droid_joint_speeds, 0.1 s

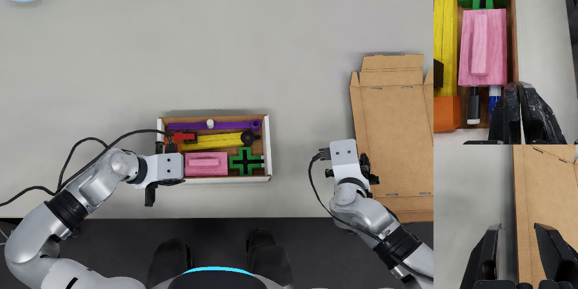R joints -18 -74 33 -27 82 42 -50, 300 -265 61, 72 -27 -64, 4 -90 43, 30. L joints -41 68 -51 -15 -35 28 -52, 248 85 47, 5 -64 -77, -100 -5 -2, 2. Camera 60 6 938, 28 1 -96, 3 -100 0

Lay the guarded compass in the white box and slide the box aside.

[0.00, 0.01, 0.01, 0.01, -0.01, 0.00, 0.01, 0.64, 0.00, 0.00, 0.00, 0.00, 0.00, 0.00, 0.00, 1.00]
